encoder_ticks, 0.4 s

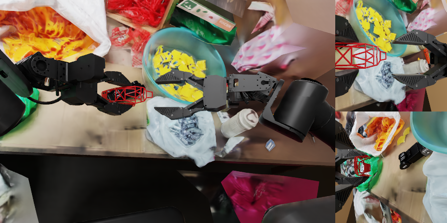R joints -53 -58 56 -128 137 -38 -26, 417 5 215, 23 82 -52, -96 10 -26, 67. L joints -45 61 -53 -107 30 8 -50, 440 76 165, 14 -83 -55, -96 3 -29, 52. Camera 144 204 727, 38 -36 -85, -15 -93 33
1442,1383,2689,589,3611,1618,1753,67,1541,2747,1439,830,2388,2135,1481,52

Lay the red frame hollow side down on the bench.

1447,1293,2608,580,3408,1526,1791,78,1549,2793,1451,727,2484,2360,1601,12
